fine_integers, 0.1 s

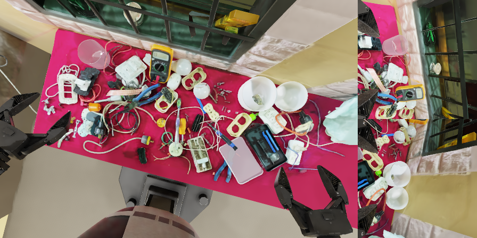R 268 -322 241, 78 25 -57, 29 -96 -3, 92. L 266 336 237, 78 -21 -59, -26 -96 0, 92. Camera 307 1 760, -1 2 -100, 25 -97 -2
26847,-32186,24098,-26259,-3712,-13614,9240,26644,33632,23707,26737,-3599,13580,9240

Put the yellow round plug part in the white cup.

27433,-31370,23678,-26209,-4146,-13385,5298,26651,33621,23524,26746,-3851,13458,5231
